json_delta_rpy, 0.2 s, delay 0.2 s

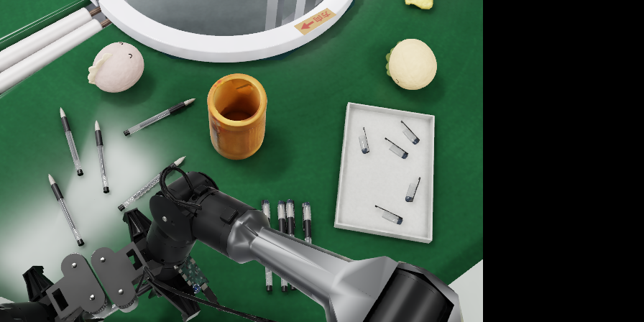R 207 105 76, -17 29 -94, -83 -55 -2, 25. L 157 183 75, 25 -33 -91, 82 57 2, 5. Camera 7 -9 850, 45 -1 -89, 0 -100 2

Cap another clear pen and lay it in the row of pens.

{"right": {"position": {"x": 8.7, "y": -19.6, "z": 0.1}, "rotation": {"roll": -0.4, "pitch": 0.1, "yaw": -2.7}, "grip": 0.32}, "left": {"position": {"x": 4.1, "y": -10.6, "z": 2.4}, "rotation": {"roll": -0.7, "pitch": 0.3, "yaw": 3.2}, "grip": 0.00}}
